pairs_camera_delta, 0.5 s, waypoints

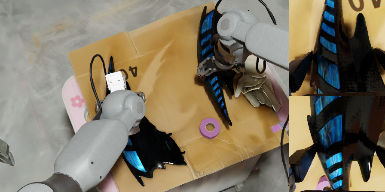R 212 -49 1345, 1 37 93, 100 -9 2, 86. L -72 15 1377, -7 -3 100, 98 -21 6, 89. Camera 1271, 0 -43 -90

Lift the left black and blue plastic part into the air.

R: position x=+1 y=+0 z=+0 rotation rx=-0.1 ry=+0.1 rz=+0.7 grip=-10 | L: position x=-2 y=+1 z=+2 rotation rx=+0.0 ry=-0.3 rz=+0.1 grip=-8
